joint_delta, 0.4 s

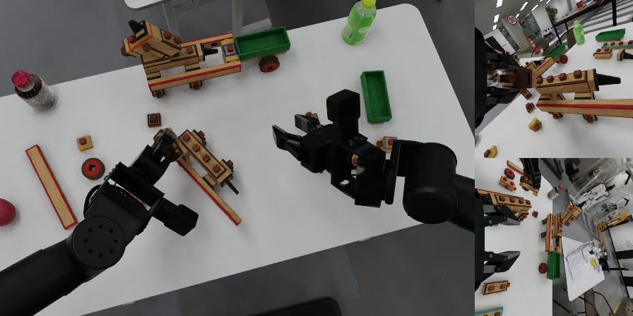R joints -34 -56 54 -118 -91 20 -37, 503 -124 227, 73 39 -56, 28 -92 -26, 49. L joints -85 50 -121 -108 -29 24 -13, 551 121 186, 70 -41 -59, -21 67 -71, 31. Camera 239 46 1045, 27 -7 -96, -25 -97 0

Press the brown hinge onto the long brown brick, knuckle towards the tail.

R500500500500500500500501 L433399492538535498288469
